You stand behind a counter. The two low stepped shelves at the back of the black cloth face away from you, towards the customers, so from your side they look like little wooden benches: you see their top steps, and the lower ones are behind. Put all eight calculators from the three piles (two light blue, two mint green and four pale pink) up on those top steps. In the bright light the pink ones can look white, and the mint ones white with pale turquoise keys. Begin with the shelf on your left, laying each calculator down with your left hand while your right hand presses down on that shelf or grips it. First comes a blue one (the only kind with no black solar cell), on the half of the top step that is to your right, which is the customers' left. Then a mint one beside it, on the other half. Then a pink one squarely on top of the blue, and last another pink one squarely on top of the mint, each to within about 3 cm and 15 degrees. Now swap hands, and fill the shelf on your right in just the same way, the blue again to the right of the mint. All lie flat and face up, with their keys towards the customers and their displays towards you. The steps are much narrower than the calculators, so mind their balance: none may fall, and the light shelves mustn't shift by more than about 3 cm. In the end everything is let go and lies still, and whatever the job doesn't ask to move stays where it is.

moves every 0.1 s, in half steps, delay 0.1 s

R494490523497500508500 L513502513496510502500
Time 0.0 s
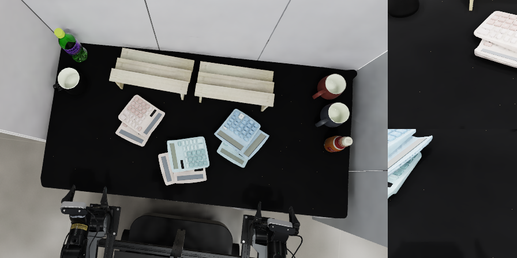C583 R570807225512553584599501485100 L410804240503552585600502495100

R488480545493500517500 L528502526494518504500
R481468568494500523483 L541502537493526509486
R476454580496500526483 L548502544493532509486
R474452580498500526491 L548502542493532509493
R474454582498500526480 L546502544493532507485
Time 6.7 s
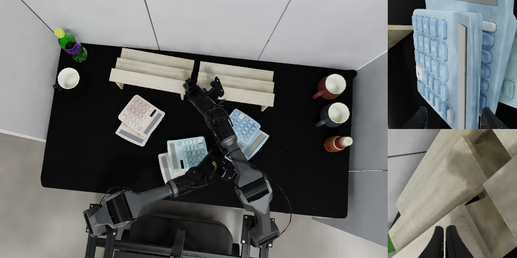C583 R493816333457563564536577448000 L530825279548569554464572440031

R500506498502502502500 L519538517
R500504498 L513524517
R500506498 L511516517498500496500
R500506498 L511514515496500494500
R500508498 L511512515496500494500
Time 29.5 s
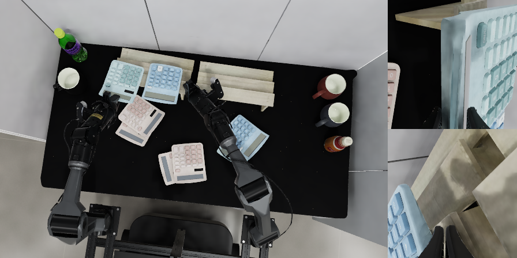C583 R493819334456559568532581450000 L431807318525569568517428567013

R500514496 L508476519510492497490
R500514496 L508474519510494497490
R500512496 L507474517510494497490
R500514496 L505474518512494499490
R500512496 L503470516512494499490
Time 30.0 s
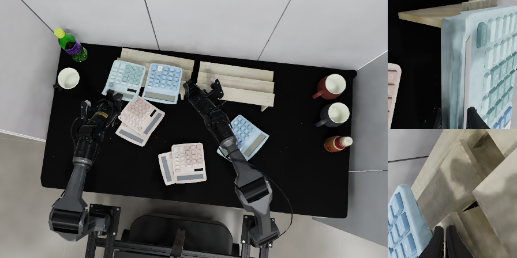C583 R493819334456559568532581450000 L433810320523570568515429568013

R500512496 L501466514512496499490
R500512496 L501464512512498497490
R500514496 L499464510512498497490
R500512496 L499462510512498497490
R500512496 L499462510512498497490
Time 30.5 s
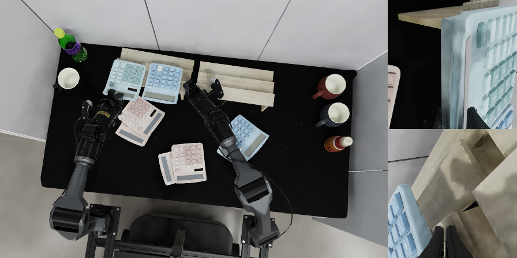C583 R493819334456559568532581450000 L433810320521570568515429568013

R500512496 L499464508510498497490
R500512496 L500472506508500497490
R500512496 L500480502
R500514496 L498490500
R500514496 L498496500
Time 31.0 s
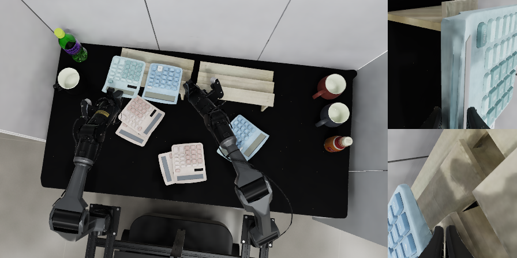C583 R493819334456559568532581450000 L434806321522566571514425565013

R500512496
R500512496
R500512496
R500514496 L498508504
R500514496 L497516508502498500490
R500512496 L497526510
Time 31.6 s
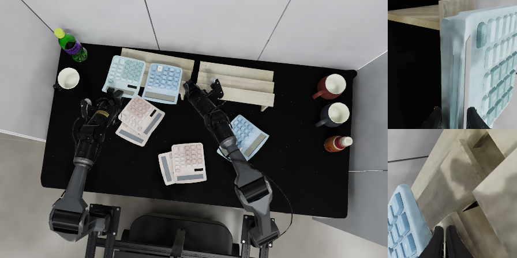C583 R493819334456559568532581450000 L434806322523566572514425564013

R500514496 L499534508
R500514496 L498542504
R500512496 L498540502
R500512496 L500536500496498500490
R500514496 L500536498
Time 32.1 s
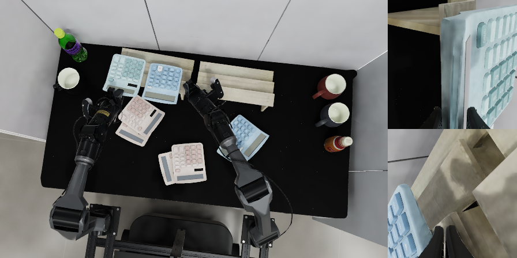C583 R493819334456559568532581450000 L434808323522564574513423563013

R500512496 L498534498
R500512496 L498532498
R500512496 L500530498
R500514496 L500526498
R500514496 L500522498
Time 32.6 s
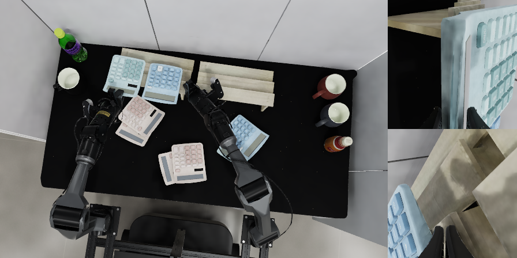C583 R493819334456559568532581450000 L433811323522564574512423563013

R500512496 L500520498496498500514
R500512496 L500520498496498500514
R500512496 L500520498496498500511
R500512496 L502522494494500500500
R500512496 L502520494494500500500
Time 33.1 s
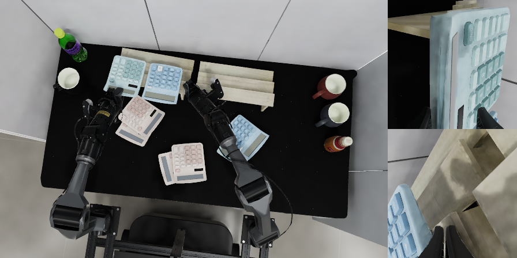C583 R493819334456559568532581450000 L433812324521563575511423562026

R500512496 L502514496
R500514496 L502510496
R500512496 L502506498
R500512496 L504504498
R500514496
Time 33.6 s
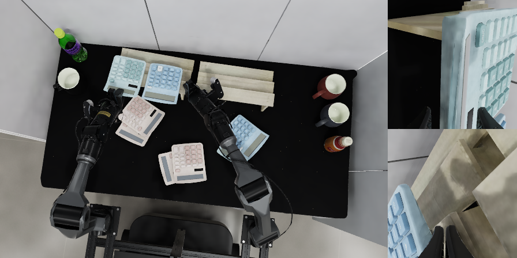C583 R493819334456559568532581450000 L433813323521564574511424564026

R500512496
R500512496
R500514496
R500514496
R500512496 L497494490
R500512496 L494486480
R500514496 L495470458500504504500
R500514496 L495454440503508508500
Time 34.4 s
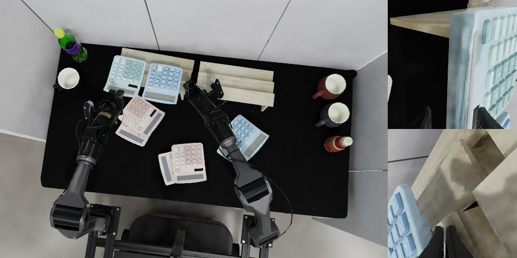C583 R493819334456559568532581450000 L433813321521565573512424564026

R500512496 L509462437505518518500
R500512496 L525478440508528525500
R500514496 L536494445509534531500
R500512496 L538498447511538533500
R500512496 L538498449511538533500
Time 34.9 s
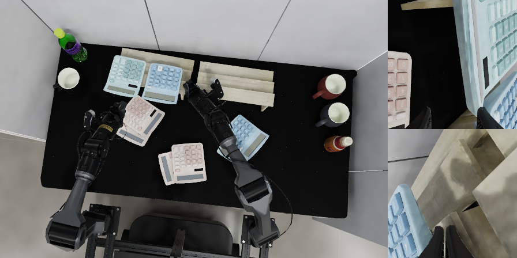C583 R493819334456559568532581450000 L438809309524566571535426557026

R500514496 L538498451513538533500
R500514496 L540498451513538533500
R500512496 L538500451513538533500
R500512496 L538500453513538533500
R500512496 L538500453513540533500
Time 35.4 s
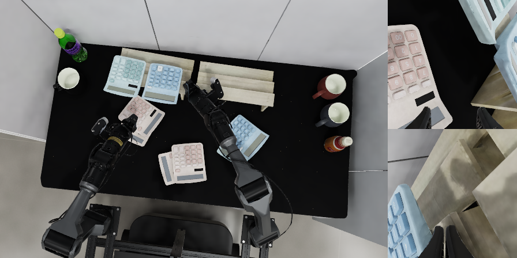C583 R493819334456559568532581450000 L446811298528567568564434539026

R500512496 L538502451513540531505
R500514496 L538504451513540531505
R500514496 L538504451513540531500
R500514496 L538504451513538531500
R500512496 L538504451513538531500
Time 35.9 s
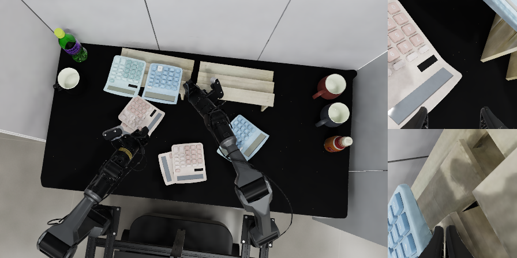C583 R493819334456559568532581450000 L455813288532569565585448513030

R500512496 L536504453512538529500
R500512496 L534506453512538529500
R500514496 L534506453512538529500
R500514496 L536508451512538529500
R500512496 L536508453512538529500
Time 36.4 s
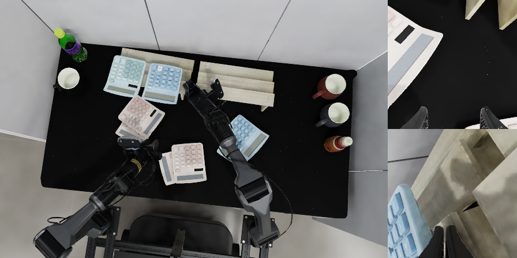C583 R493819334456559568532581450000 L464815278535572560593467485030

R500512496 L534508453514538529500
R500512496 L534510453515538531500
R500514496 L534512453515538533500
R500514496 L534516453513536533500
R500512496 L535518455513536533500
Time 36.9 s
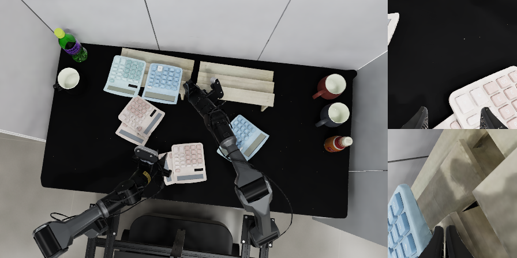C583 R493819334456559568532581450000 L472817268537574557589488457030

R500512496 L537516457515536533500
R500514496 L539514457517536531500
R500512496 L539512459517536531500
R500512496 L539512461517534531500
R500514496 L539512461517534531500
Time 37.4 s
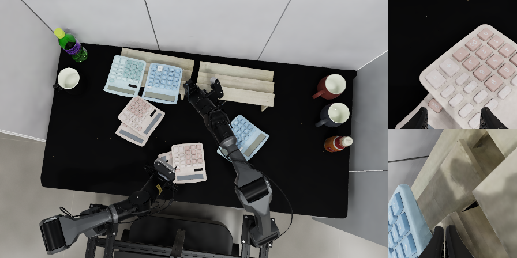C583 R493819334456559568532581450000 L480821258535577554575512435030

R500512496 L537512461517534533500
R500512496 L537512463519534533500
R500512496 L537512463519532533500
R500512496 L533514465519532533500
R500512496 L534512469517532535500
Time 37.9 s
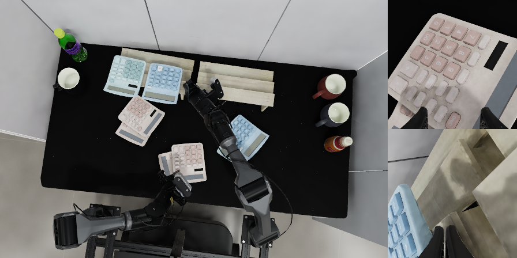C583 R493819334456559568532581450000 L488825249531578554551534421030

R500514496 L532512471517530535500
R500514496 L521506482512520525500
R500512496 L517506487510518525500
R500514496 L517504489510516525500
R500512496 L517504489508514523500
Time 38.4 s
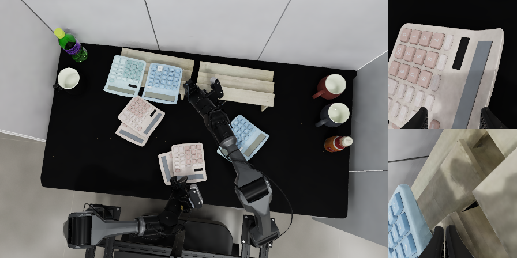C583 R493819334456559568532581450000 L494828244525579556528550418030

R500512496 L513506489508512525500
R500514496 L511504493508510523500
R500514496 L511504493508508525500
R500512496 L508504495506506522500
R500512496 L508504495506506524500
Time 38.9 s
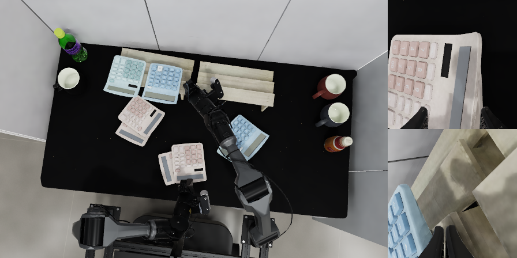C583 R493819334456559568532581450000 L497829242517579559512558419030

R500512496 L508504495506506526500
R500512496 L506504498504504522500
R500512496 L502500498503502514500
R500512496 L498498500501500508500
R500512496
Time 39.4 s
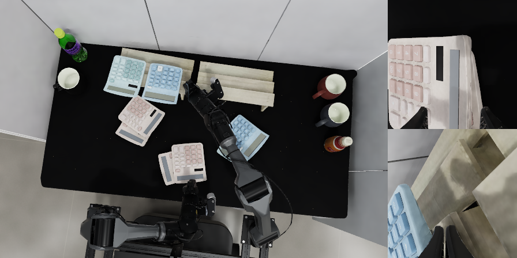C583 R493819334456559568532581450000 L499831242510579561502561421030

R500514496
R500514496
R500512496
R500512496
R500514496
